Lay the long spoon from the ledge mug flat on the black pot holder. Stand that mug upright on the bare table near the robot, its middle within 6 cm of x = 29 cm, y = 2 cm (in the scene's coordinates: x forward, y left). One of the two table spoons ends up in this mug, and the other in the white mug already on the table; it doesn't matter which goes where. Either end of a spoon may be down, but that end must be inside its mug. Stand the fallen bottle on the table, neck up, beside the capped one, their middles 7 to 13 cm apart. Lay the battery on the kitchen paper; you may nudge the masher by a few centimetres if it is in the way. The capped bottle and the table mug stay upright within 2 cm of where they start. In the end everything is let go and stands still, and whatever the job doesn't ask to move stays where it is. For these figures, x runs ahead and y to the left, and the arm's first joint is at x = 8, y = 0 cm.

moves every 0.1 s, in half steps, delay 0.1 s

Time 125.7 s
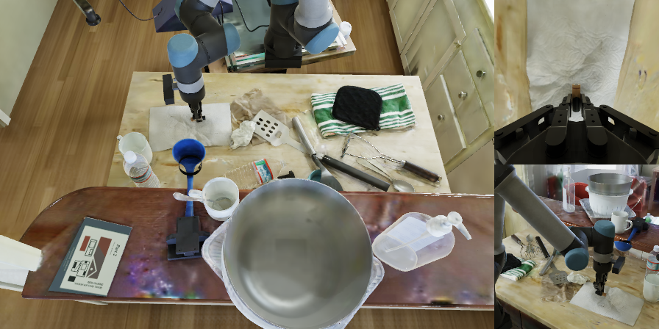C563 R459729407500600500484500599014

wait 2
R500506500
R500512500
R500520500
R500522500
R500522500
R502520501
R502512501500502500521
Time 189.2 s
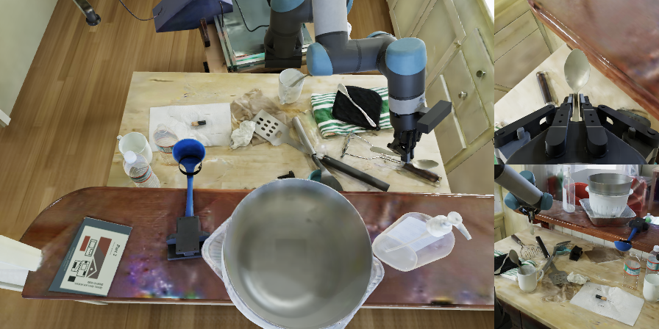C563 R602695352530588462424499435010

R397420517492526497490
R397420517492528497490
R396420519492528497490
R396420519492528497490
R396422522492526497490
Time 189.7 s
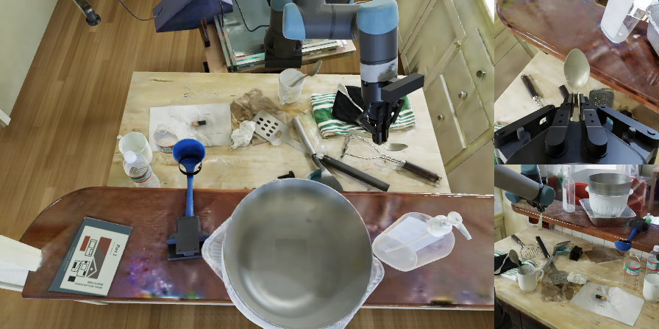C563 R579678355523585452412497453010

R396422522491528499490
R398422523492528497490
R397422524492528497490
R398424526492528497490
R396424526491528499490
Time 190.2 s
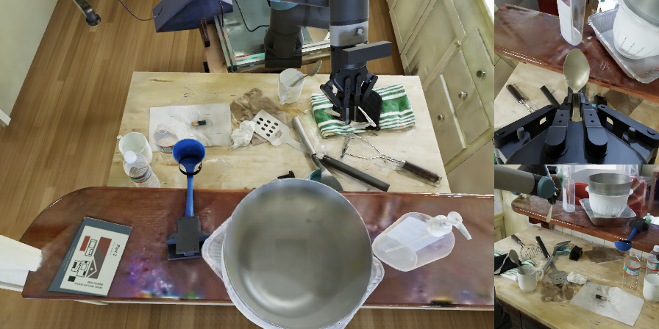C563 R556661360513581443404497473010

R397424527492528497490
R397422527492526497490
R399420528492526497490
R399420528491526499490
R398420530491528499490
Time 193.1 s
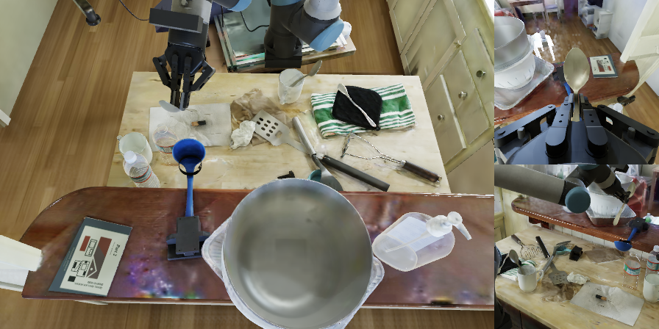C563 R458647354481563425403502526009

R274620528486514507491
R310610543488512507491
R357590544489510505491
R413560533493506503491
R464528514
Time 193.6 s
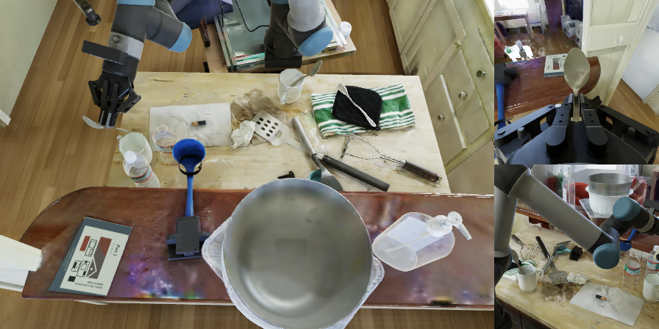C563 R414670360470553421406500535009

R491510503
R498504499
R498504499
R498504499
R498504499
R500504500
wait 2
R500510500
R500518500
R500526500
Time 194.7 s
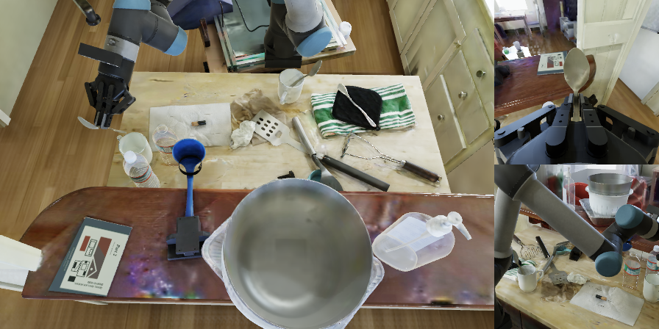C563 R411673362470553421407500536009

R500530500500498500491
R500532500
R500532500
R502530501500498500491
R502530501
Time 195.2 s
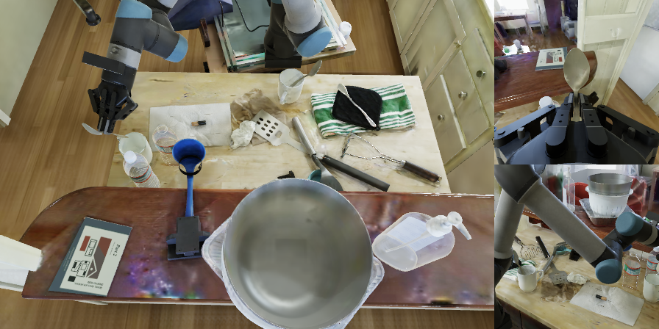C563 R411679361470553420406500535009

R502530504500496500491
R502532504
R502532504500496500491
R502532504
R502530504500496500491
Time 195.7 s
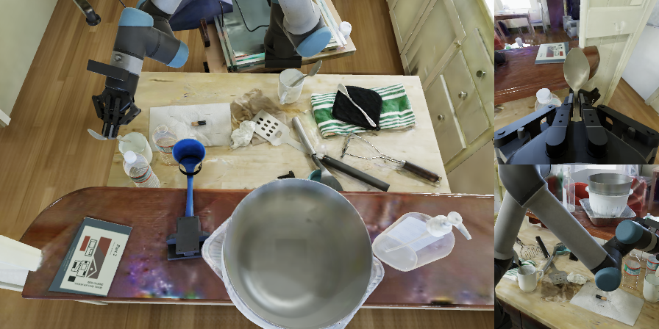C563 R411685362472552420405500533009

R504530505
R502532504501496498491
R504532505501496498491
R502532504
R504530505500496500491
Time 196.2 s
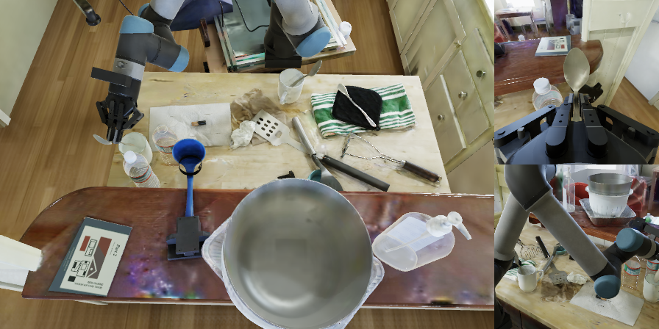C563 R411691362475553419405500530009

R502530504
R503530507500496500491
R504530505
R503532507500496500491
R502530504
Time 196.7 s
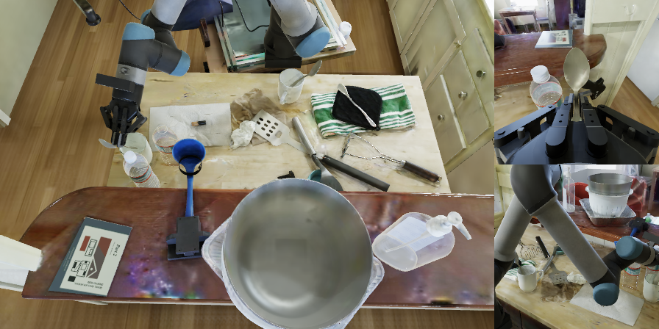C563 R412698363477553418404500527009

R502530504500496500491
R504530505
R504532505500496500491
R504532505
R504530505500496500491
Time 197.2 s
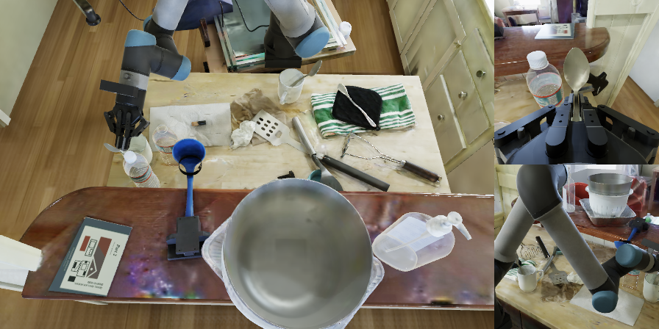C563 R412704364479553418403500525009

R504526505
R502522504500496500491
R501514503500498500519
R501508503500498500519
R501502503500500500519
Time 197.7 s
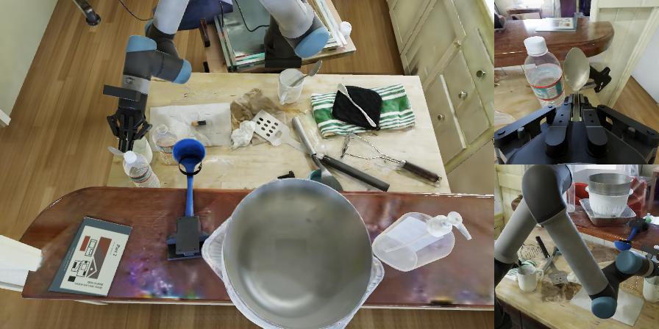C563 R412709364481553417403500523014

R502500501500500500510
R503494509
R505488518
R509472537
R513460549
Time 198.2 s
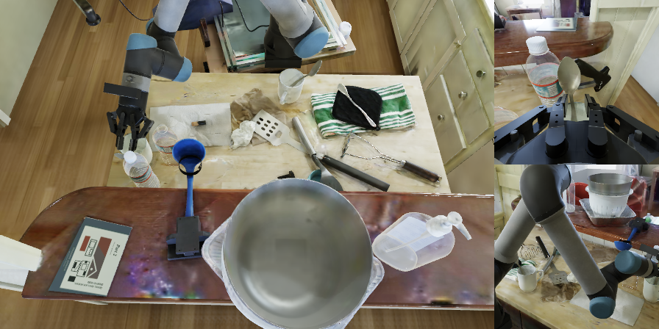C563 R413708366481553417403500523028

R511434551509506497500
R508418542519510493500
R504400529530516491500
R505398525532518492500
R505402518530518491531
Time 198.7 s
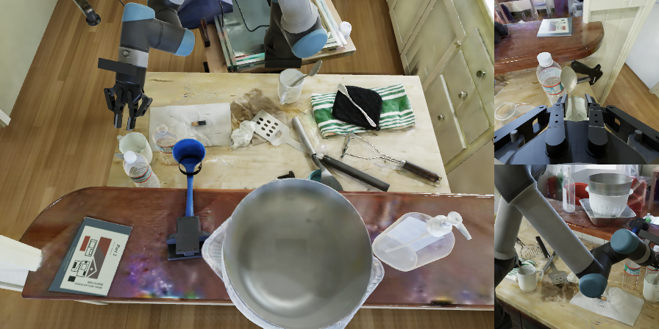C563 R415693376478564426405501530028

R503412517526516493531
R502436511518510495530
R502454508511508498518
R502478501506504499506
R501486498
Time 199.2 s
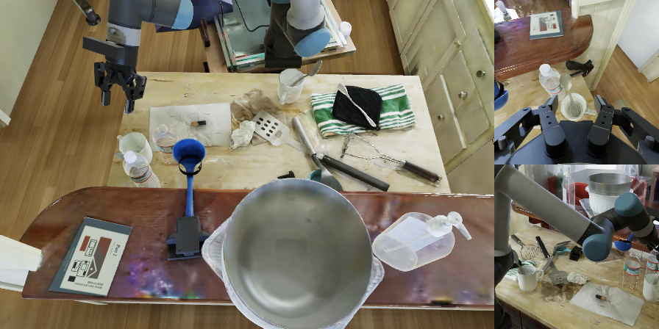C563 R415678379475576440408500539059

R501494498
R500494500
R500494500
R500496500
hold
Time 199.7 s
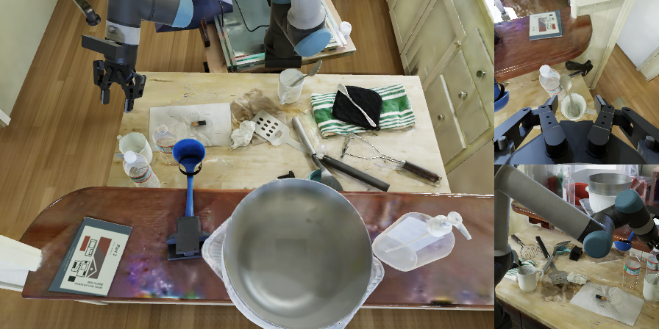C563 R415677379475577441408500540060

hold
hold
hold
hold
hold
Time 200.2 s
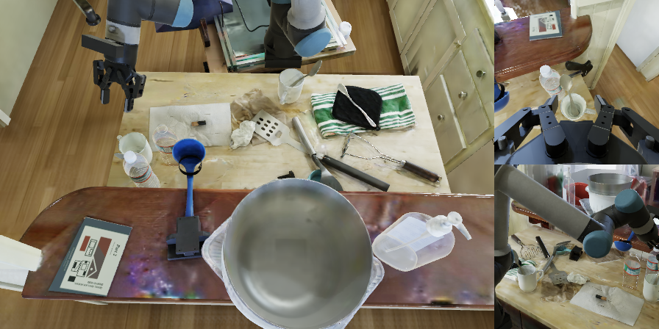C563 R415677379474577441408500540060

hold
hold
hold
hold
hold
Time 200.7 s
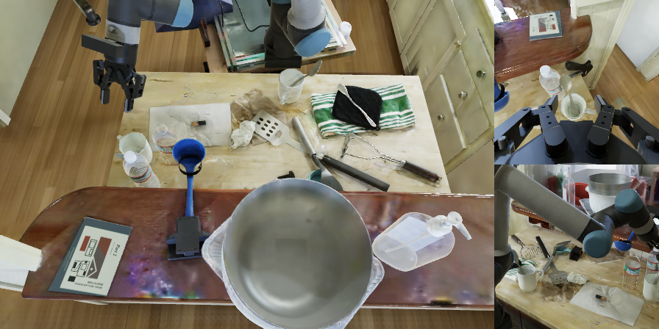C563 R415677379474577441408500540060

hold
hold
hold
hold
hold
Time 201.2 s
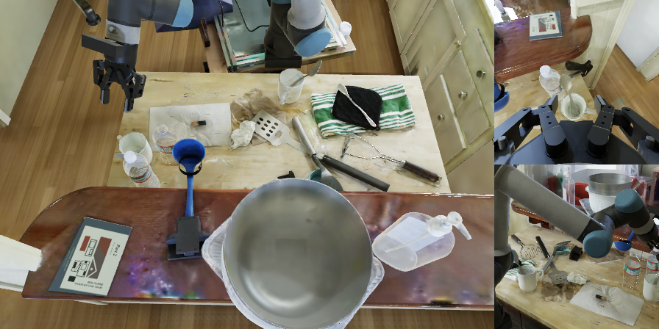C563 R415677379474577441408500540060

done
